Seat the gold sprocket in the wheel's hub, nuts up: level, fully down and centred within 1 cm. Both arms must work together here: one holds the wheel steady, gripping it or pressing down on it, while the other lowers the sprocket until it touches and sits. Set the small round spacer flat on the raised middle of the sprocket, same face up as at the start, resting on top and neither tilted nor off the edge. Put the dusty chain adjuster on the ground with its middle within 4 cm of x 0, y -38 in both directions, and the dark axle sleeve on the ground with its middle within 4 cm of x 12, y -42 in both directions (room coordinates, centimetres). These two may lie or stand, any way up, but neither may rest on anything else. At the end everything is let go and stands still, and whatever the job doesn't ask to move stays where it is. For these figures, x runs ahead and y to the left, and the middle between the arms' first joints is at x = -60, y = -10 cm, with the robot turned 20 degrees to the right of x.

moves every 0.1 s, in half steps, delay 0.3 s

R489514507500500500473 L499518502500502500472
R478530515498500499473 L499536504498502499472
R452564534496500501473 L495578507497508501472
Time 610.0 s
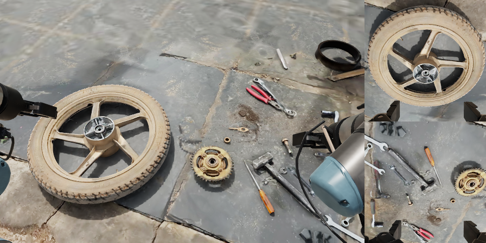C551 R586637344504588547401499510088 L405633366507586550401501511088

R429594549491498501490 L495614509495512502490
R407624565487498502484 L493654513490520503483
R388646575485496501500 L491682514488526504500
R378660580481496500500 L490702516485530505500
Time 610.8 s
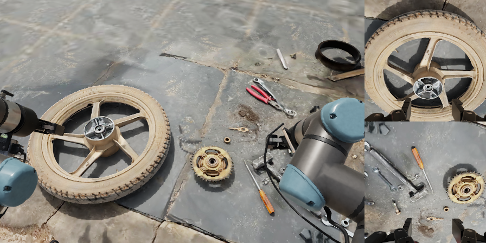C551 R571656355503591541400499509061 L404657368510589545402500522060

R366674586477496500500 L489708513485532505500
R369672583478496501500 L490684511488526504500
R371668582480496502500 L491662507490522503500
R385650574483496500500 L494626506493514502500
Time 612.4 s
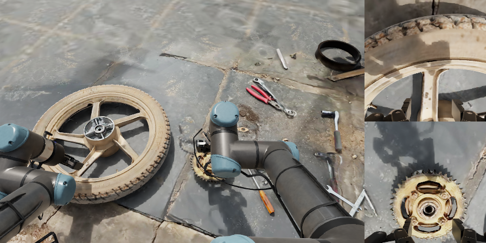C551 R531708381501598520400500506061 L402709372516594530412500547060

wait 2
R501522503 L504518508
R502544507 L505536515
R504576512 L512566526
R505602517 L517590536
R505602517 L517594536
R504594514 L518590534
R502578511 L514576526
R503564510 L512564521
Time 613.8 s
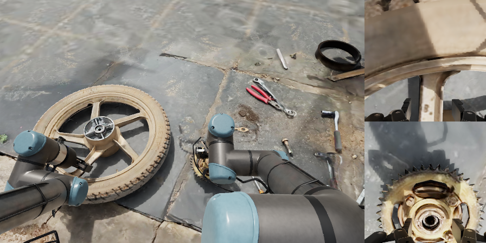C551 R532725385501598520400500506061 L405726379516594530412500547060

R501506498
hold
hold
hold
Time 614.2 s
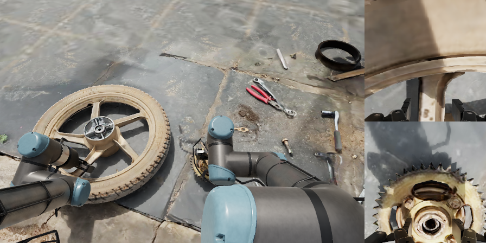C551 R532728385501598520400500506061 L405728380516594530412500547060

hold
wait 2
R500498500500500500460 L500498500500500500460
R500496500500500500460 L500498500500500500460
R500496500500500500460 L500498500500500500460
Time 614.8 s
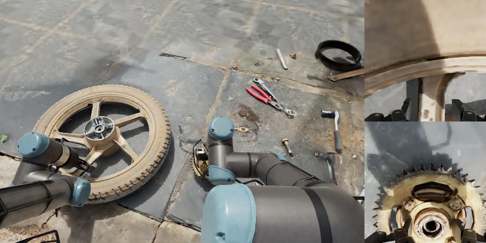C551 R532729385501598520400500506061 L405729380516594530412500547060

hold
R501498503500500500460 L500498500500500500460
R499498502500500500460 L497500501500500500464
R501498503500500500460 L497500501500500500464
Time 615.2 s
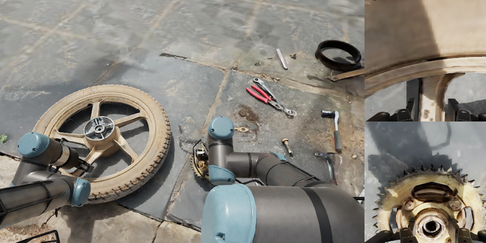C551 R532728385501598520400500506045 L405729379516594530412500547043

R501498503500500500460 L497500501500500500464
R501480503
R499462502
R499416502
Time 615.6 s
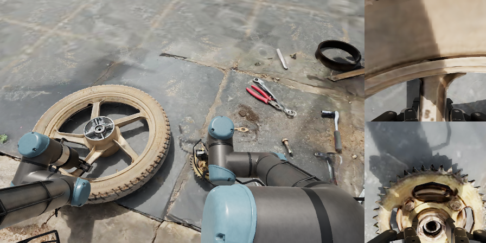C551 R532728384501598520400500506041 L406729379516594530412500547036

R497378501
R477344505
R458320511
R412334520500494500490
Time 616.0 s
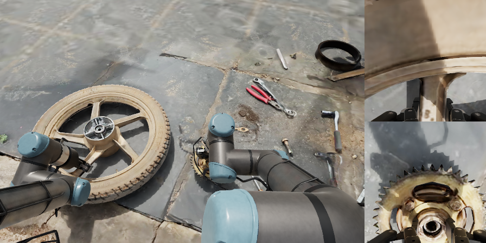C551 R532724385501598519400500506041 L405728379516594530412500547036

R373354529500488500490
R334398537500480500490
R309434542500476500490
R292468547500472500490
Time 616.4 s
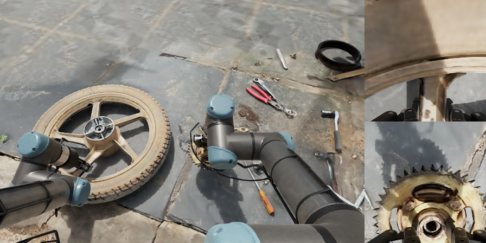C551 R527705386501598519400500505041 L405728379516594530412500547036

R285488551500468500490
R280498551500466500490
R278502551500464500490
R276504550501464498490
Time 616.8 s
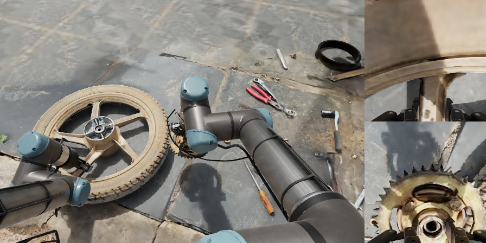C551 R506694392499598520400500496041 L405728379516594530412500547036

R276506550501464498490
R276506550501464498490
R276506552500464500490
R276508550500464500490
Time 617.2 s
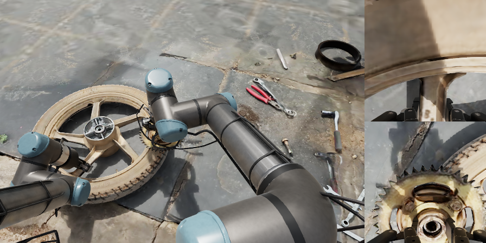C551 R480694398496598520402500481041 L405728379516594530412500547036

R276508550500466500490
R281508550500468500490
R288508548500472500490
R311508541500476500490
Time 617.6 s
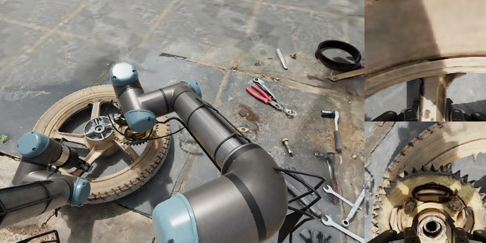C551 R453694405493598519406500467041 L405728379516594530412500547036

R332508536500480500490
R369506528498486499490
R398506519498490499490
R434506513498494499490
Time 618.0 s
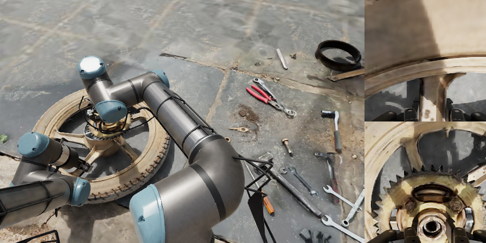C551 R428694411491598518410500456041 L405728379516594530412500547036

R460506505
R478504503
R487504500
R492504499
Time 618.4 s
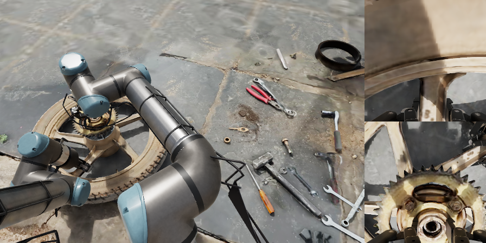C551 R415695414490598517413500451041 L405728379516594530412500547036

R494504498
R496504499
hold
hold
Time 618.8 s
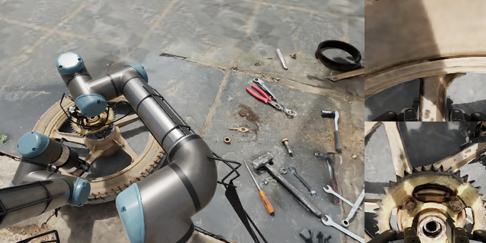C551 R413695415490598517413500451041 L405728379516594530412500547036

hold
hold
hold
R510514501
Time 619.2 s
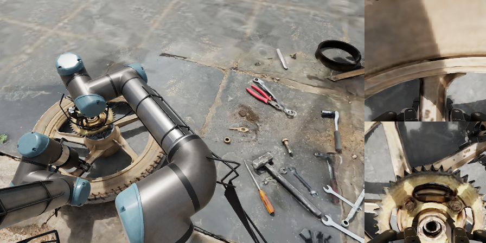C551 R413695414490598517413500451041 L405728379516594530412500547036

R518530502
R518550502
R516560503
R509556503
R505550504
R503542503
R503538503
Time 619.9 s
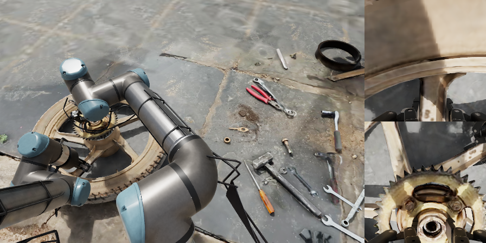C551 R414701414491598516413500451041 L405728379516594530412500547036

R503530503
R503520503
R501510503
R502506501
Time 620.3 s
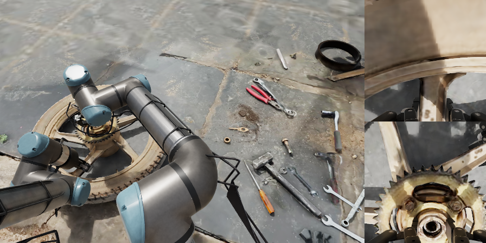C551 R415706415490598517413500451041 L405728379516594530412500547036

R502506501
R502506501
R503506499
R504506499
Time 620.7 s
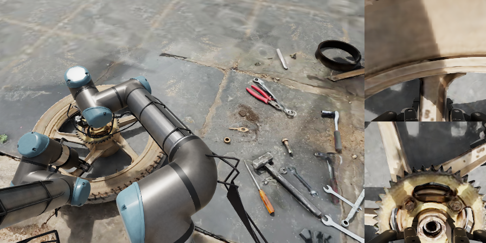C551 R415707415490598517413500451041 L405728379516594530412500547036

R503506499
R503506499
R503506499
R503506499
R503506499
R503504499500500500515
R503504499500500500515
R503504499500500500515 L499498502500500500524
R505504498498500499515 L499498502500500500524
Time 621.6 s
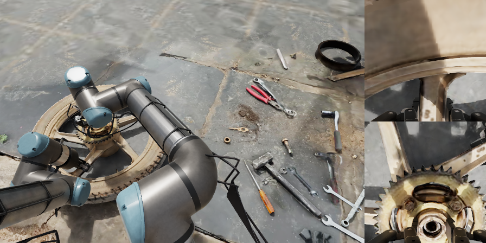C551 R415707415490598518413500451041 L405728379516594530412500547036

R505484498498500499515 L499498502500500500524
R504460499 L499498502500500500524
R534430499 L498480495500500500523
R563402501 L495464490500500500508
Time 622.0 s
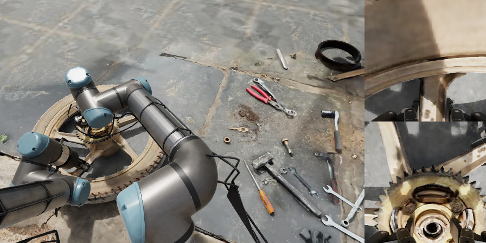C551 R415708415490598518413500451056 L405728379516594530412500547037

R616416503 L488424474
R661442502 L481392464
R692472502 L474354453500500500527
R713490503 L469328442501500498527
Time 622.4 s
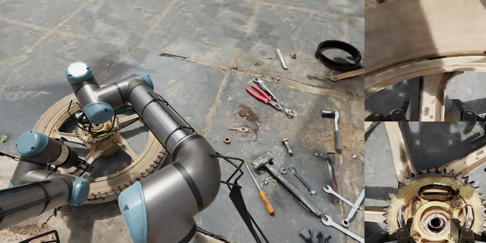C551 R418702415490598517413500451056 L405726379516594530412500547060

R723502500 L464312439508498496527
R729508501 L460302435513494494527
R729514501 L458296434520492490517
R729520501 L456294433526490486500
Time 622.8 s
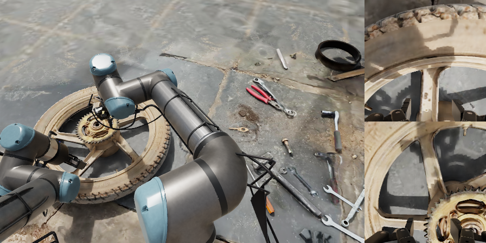C551 R439697416490598517413500451056 L402711374516594530412500547066

R729526501501500498490 L457300436529488485500
R727532500501500498490 L458304438531488485500
R727542500500500500490 L462326446526490488500
R725548499 L466346452522492491500
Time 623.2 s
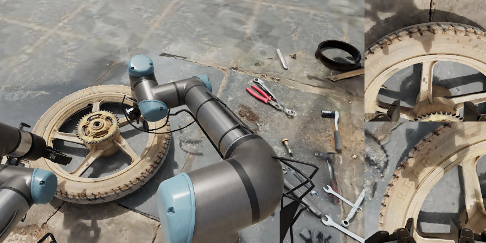C551 R467699416490598517413500451056 L397686367518591538410500544087

R723558499 L473380463515494493500
R721564498 L480408472510496495500
R719570499 L488440481508498496500
R717576498 L493464489
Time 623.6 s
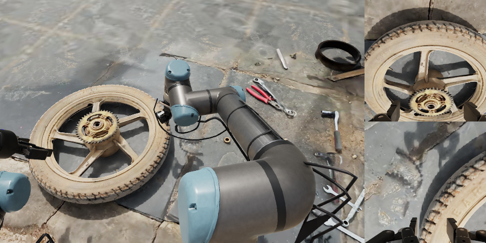C551 R494704417490598517413500451046 L392665360521585548408500540087

R711576498 L496482494
R707576497 L499492497
R683568497
R665564497
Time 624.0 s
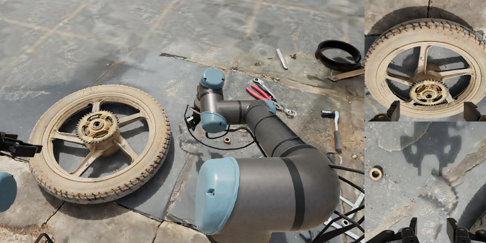C551 R521712417490598517413499451046 L390656358522583552408500539087

R628552497
R598540499
R564526499
R539516499
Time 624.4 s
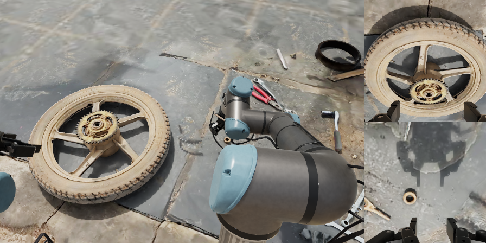C551 R544721417490598517413500451046 L390655357522582552408500539087

R522510499
R511506500
R504504499
hold
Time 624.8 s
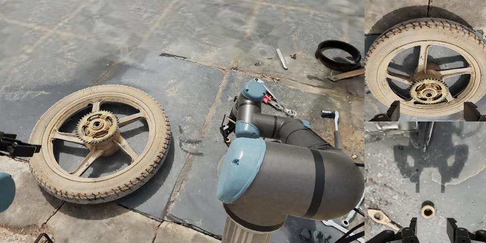C551 R553724417490598517413500451046 L390655357522582552408500539087

hold
hold
hold
hold
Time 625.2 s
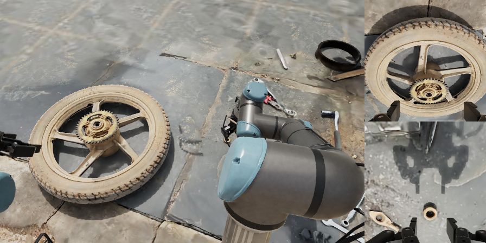C551 R554725417490598517413500451046 L390655357522582552408500539087

R497516503
R495534507
R494554511
R491570514
R491570514
R492564512
R492554510
R493548508
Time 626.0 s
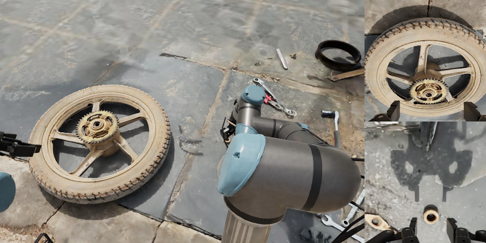C551 R554731418490598517413499451046 L390655357522582552408500539087

R496534505
R497522503
R497512501
R497506501
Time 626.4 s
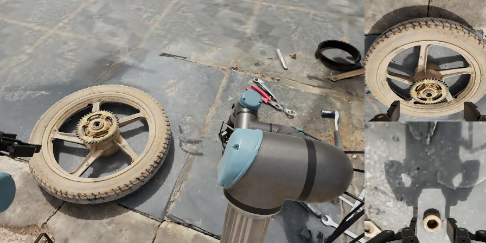C551 R553738419490598517413499451046 L390655357522582552408500539087

hold
hold
hold
hold
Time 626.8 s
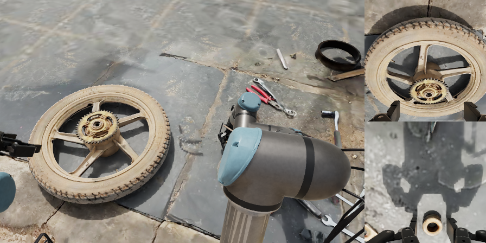C551 R552740419490598517413499451046 L390655357522582552408500539087

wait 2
R502498501500500500460
R502496501500500500460
R502496501500500500460
hold
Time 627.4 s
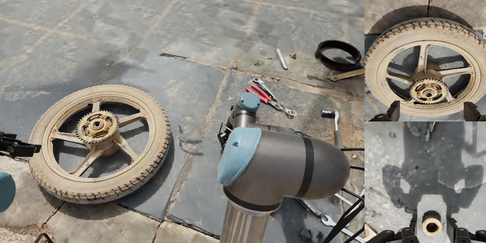C551 R552740419490598517413500451046 L390655357522582552408500539087

R502496501502500501465
R502498501503500499472
R502478501503500499472
R500458500500500500472
